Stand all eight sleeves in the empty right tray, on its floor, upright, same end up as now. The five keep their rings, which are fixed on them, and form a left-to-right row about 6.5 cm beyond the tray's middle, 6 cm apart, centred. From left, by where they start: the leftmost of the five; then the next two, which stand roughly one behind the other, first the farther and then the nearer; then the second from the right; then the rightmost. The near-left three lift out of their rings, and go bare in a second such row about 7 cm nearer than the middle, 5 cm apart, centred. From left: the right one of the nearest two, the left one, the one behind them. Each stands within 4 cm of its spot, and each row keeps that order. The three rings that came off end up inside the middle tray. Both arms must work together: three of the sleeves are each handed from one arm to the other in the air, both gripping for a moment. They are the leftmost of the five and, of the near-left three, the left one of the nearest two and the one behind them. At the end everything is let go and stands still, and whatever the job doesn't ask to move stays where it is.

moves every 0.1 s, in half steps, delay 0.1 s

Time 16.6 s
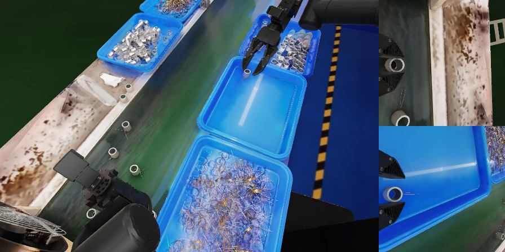C560 R558635395455571446423501564039e631557366 L433640291439571535550500586024e518577202

R471450468500496502500 L524436514502510501490
R465460459500492502500 L534442518502518501490
R459472453500488500500 L548456519500526502490
R453478452500486500500 L554464523500532502490
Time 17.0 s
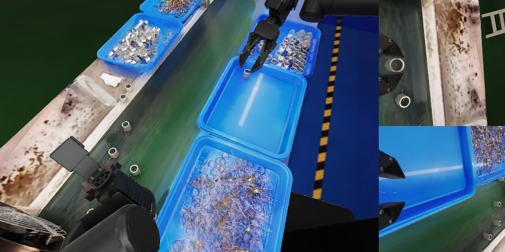C560 R552627388457571445421500562039e636552366 L439629294443571541558499581024e517576198

R452486448500482500500 L558474524500534500490
R449490447500480502500 L558476526500534502490
R450492449500480502500 L560480526499534502490
R450496449500482502500 L562484525499534502490
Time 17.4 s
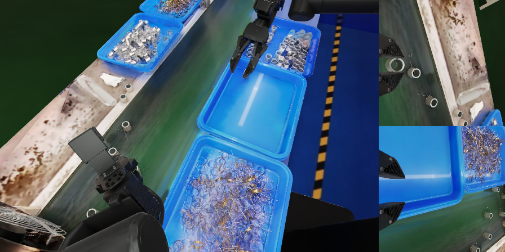C560 R543624378464571440414500552039e632552369 L452624299454571554576499565024e515573192

R448496449500482500500 L560486526500534502490
R447496447498482500500 L562490523500534502490
R446494450499480502500 L562490523499534502490
R447494447500480502500 L560488526499532502490
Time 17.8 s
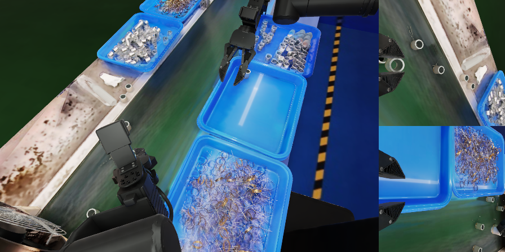C560 R533624368472571435408501540039e625554371 L466623304469571564589499545024e512570189

R445494448500482502500 L560488526500532502490
R445494446499482502500 L560490526500534500490
R445494446499482502500 L555492523500530500490
R445496446499482502500 L549490521500526502490
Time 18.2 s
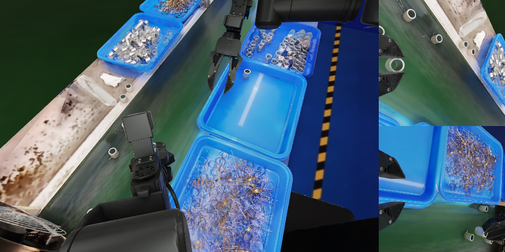C560 R524624358481571433404501528039e615558371 L479621310485571569597499522024e509567188

R445494448499482502500 L542492518500520502490
R445494448498482500500 L535492516500514502490
R443494447498482500500 L531492515500508502490e505508511
R443494447499482502500e429506496 L528492513e507510511
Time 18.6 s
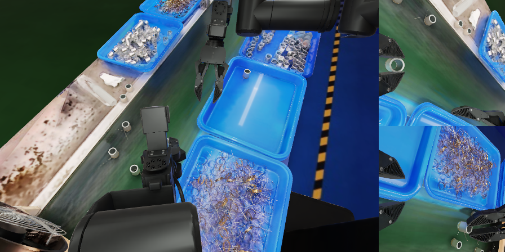C560 R514624347490571430401501515039e603563369 L487620312493571570599500510024e507565189

R445494446499482502500e429500496 L521494511
R446494450500480502500 L512496507500502500490
R445496446500480502500 L507498504
R447494447499484502500 L505498503
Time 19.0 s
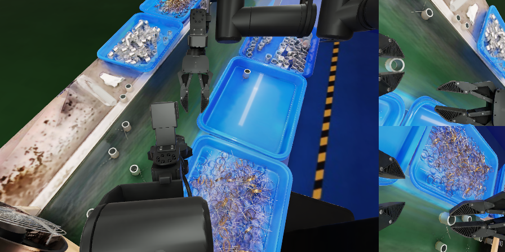C560 R504624337499571430400500502039e590564367 L490620314494571570600500509024e508566190

R466494465498490500500e454488497 L503498503
R473494474500492500500e464484503 L503498503
R475498482502494500500
R473496474500494500500
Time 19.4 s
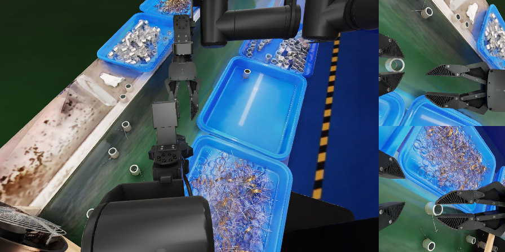C560 R497624330504571430400500495039e580564365 L491620314494571571600500509024e508566190

R482498480
R483496484
R486498485e483484506
R486498485e484482508
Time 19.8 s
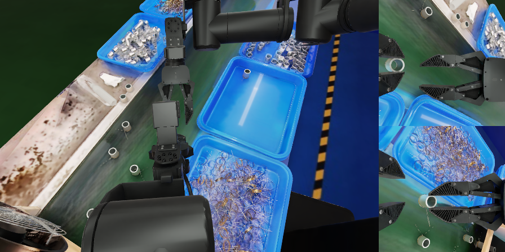C560 R494623326505571429400500493039e576564363 L491620314494571571600500509024e508566191

R492500494502498500500
R490498492
R489498490
R489498488
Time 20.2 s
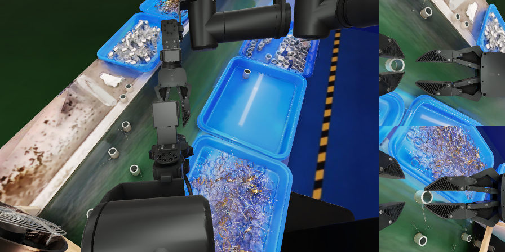C560 R492623325506571430400500492039e574562364 L491619314494571571600500509024e508566191

R491498490
R494498493e491488504
R495498497e491488506
hold
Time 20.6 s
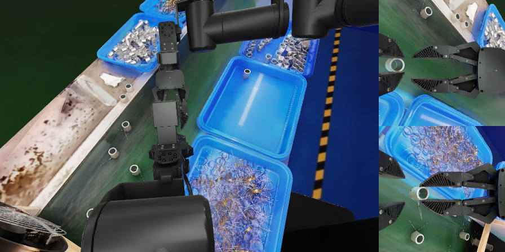C560 R491623323506571430400500492039e572561364 L491619314494571571600500509024e508566191

hold
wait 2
R501502489
R501504481
R504506474
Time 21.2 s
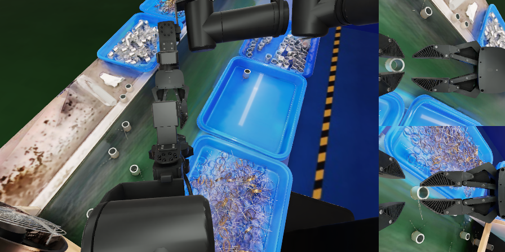C560 R490623322505571430400500492039e572561364 L491619314494571571600500509024e508566191

R504508474
R504506476
R504504483
R502504485
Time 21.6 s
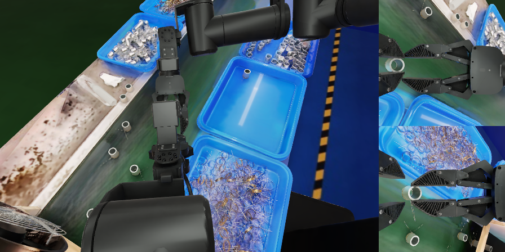C560 R491624318505571430400500493039e573562364 L491619314494571571600500509024e508566191

R503504487e497494505
R504502484e497492505
R504502491
R500500492
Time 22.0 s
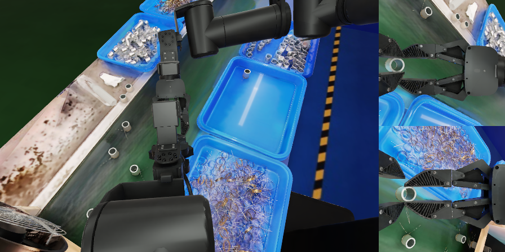C560 R491624316506571430400500492039e573561364 L491619314494571571600500509024e508566191

R500500492
R500500494
hold
R501502498500498500476
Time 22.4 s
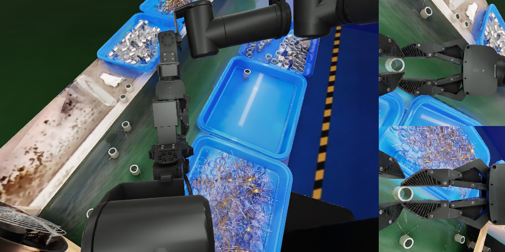C560 R491624315506571430400500492039e573561364 L491619314494571571600500509024e508566191

R501502498500498500476
R500502500500500500482
R500500500500500500491
R500500500500500500491
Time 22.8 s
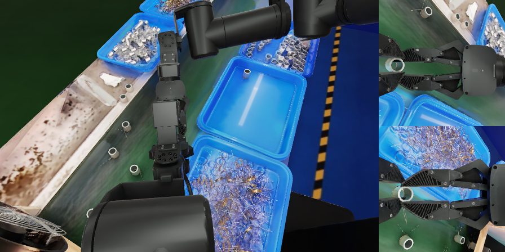C560 R491624315506571430400500492024e573561364 L491619314494571571600500508024e508566191

R500500500500500500491
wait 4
L500500500500500500517
L500500500500500500517
L500500500500500500513
L500500498500500500505
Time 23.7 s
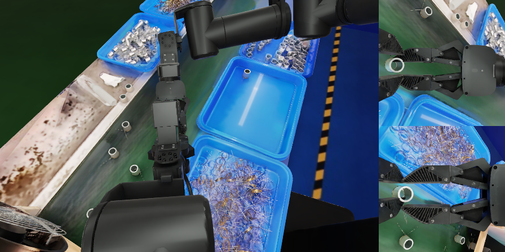C560 R491624315506571430400500492024e573561364 L491619314494571571600500508036e508566191

L500500498
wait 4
L500492492
L500482484
R499500513 L490482461
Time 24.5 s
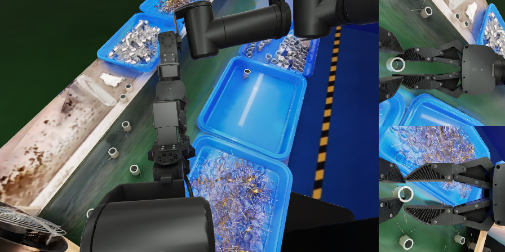C560 R491624315506571430400500492024e573561364 L491618313494571571600500508039e508566189

R498500525 L482486445500496500500
R514498540 L474498441500482500500
R529498550500506500490 L476506448500470500500
R548502550500520500490 L485512456500464498500
